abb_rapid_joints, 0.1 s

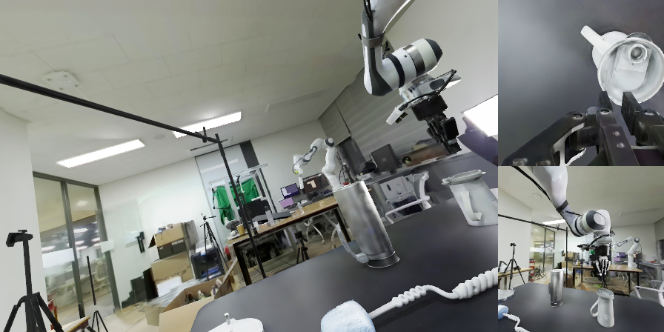R joints 9 29 -30 -103 19 127 85, 617 -194 228, 0 2 -100, 90 -43 0, 18. Camera 21 411 263, 98 -3 21, 5 -94 -34
MoveAbsJ [8.7,29.4,-29.5,-103.5,19.3,127.1,85.2], vmax, fine, tool0;
g_MoveTo 17.8;

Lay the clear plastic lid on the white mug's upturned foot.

MoveAbsJ [10.4,26.9,-30.8,-104.1,17.0,125.3,88.0], vmax, fine, tool0;
g_MoveTo 17.7;
